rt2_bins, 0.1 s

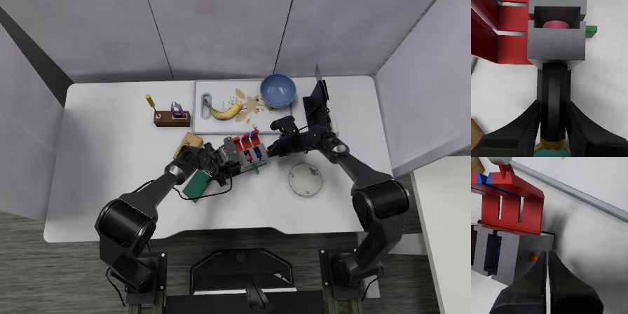R 375 -103 71, 16 51 -84, 48 -79 -39, 0. L 316 58 72, 13 -32 -94, -93 -36 -1, 25. Camera 59 30 998, 30 -1 -95, -2 -100 0

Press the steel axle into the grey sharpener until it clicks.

0 127 131 128 128 128 128 255 128 127 128 128 128 128 255
